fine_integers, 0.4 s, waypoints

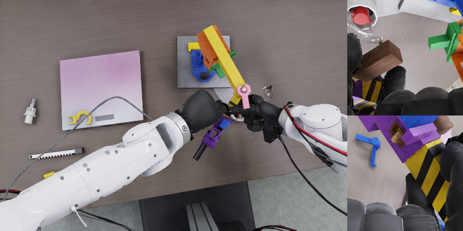R 410 -105 223, 48 88 0, -3 1 100, 23, tips 11 -123 195, 15 -160 189, -3 -123 118, 10 -123 107, 23 -120 99. L 415 -48 225, -14 -27 -95, 76 -65 7, 32, tips -25 119 198, -22 161 196, -27 122 116, -12 121 111, 6 120 104. Camera 347 50 1167, 8 -1 -100, -16 -99 0
40956,-10530,22274,4627,19305,19195,2337,1143,-12330,19494,1458,-15999,18935,-250,-12261,11822,1008,-12296,10729,2344,-12036,9896,41503,-4844,22498,26708,12118,-3490,3228,-2481,11860,19778,-2211,16062,19592,-2742,12226,11650,-1182,12061,11140,610,11954,10357

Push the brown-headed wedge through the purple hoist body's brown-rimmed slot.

40937,-10540,22261,4540,19400,19182,0,1040,-12360,19514,1437,-16043,18961,-254,-12263,11819,1008,-12296,10729,2353,-12031,9906,41212,-4875,24835,26750,12034,-3525,3583,-2481,11860,19778,-2211,16062,19592,-2748,12231,11645,-1182,12062,11140,609,11954,10356
